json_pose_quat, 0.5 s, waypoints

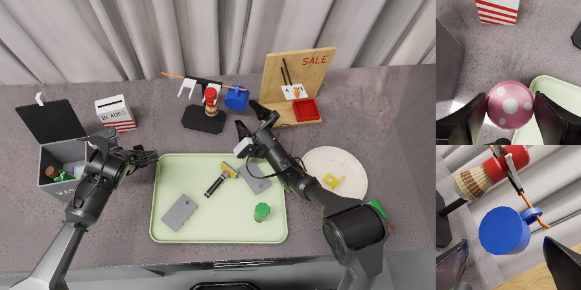R 494 -89 115, 87 49 6, 20 -47 86, 79. L 343 222 143, 48 11 -87, 29 -96 4, 52. Camera 17 -8 848, 46 0 -89, -3 -100 -2
{"right": {"position": [0.494, -0.089, 0.115], "rotation": [0.191, 0.490, 0.479, 0.702], "gripper": 0.079}, "left": {"position": [0.343, 0.222, 0.143], "rotation": [0.019, -0.957, -0.147, -0.251], "gripper": 0.052}}

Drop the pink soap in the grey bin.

{"right": {"gripper": 0.080}, "left": {"position": [0.346, 0.342, 0.183], "rotation": [0.043, -0.930, -0.195, -0.309], "gripper": 0.042}}
